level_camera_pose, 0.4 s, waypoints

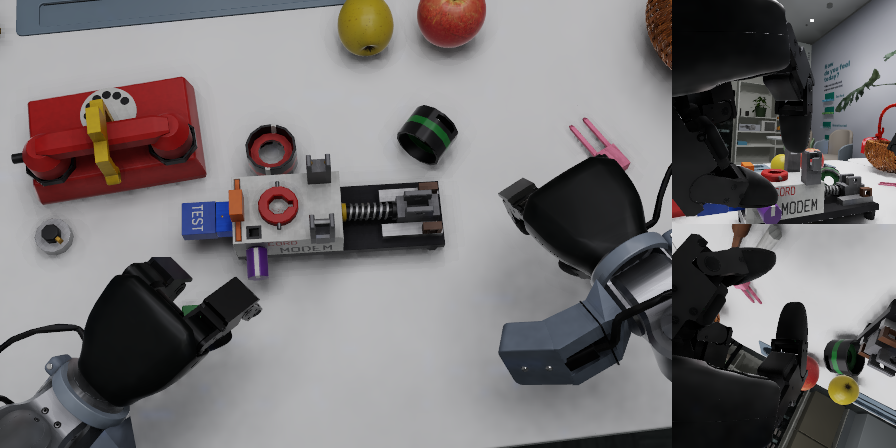R 194 708 240, 13 97 20, -70 -6 71, 32, tips 4 63 128, 2 102 123, -41 42 60. L -82 670 158, 51 72 48, -66 68 -33, 30, tips 5 -64 119, 1 -108 125, -40 -49 61. Camera 776, 0 94 34, 100 0 0
R548677310513597520430494571032t500500500i500500500m500500500 L479667290551572548434568467030t500500500i500500500m500500500

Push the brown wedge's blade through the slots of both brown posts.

R563683305514593534409498542038t500501500 L479667290551572548434568467035i500501500
